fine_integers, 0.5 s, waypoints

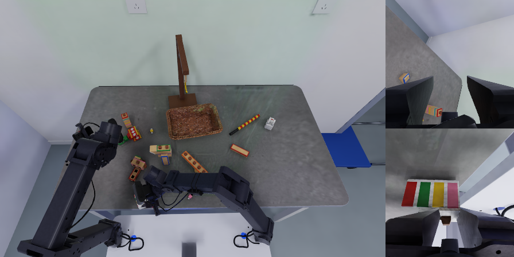R 129 202 40, -27 65 -71, -93 -38 1, 22. L 275 371 323, 48 71 -52, 51 26 82, 46. Camera -92 -8 955, 56 -2 -83, -3 -100 1
12889,20172,3952,-21298,14398,8884,2244,27498,37130,32348,11056,23652,14512,4558

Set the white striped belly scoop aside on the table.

12853,20194,3328,-21304,14392,8898,0,27502,37127,32339,11067,23653,14511,4648
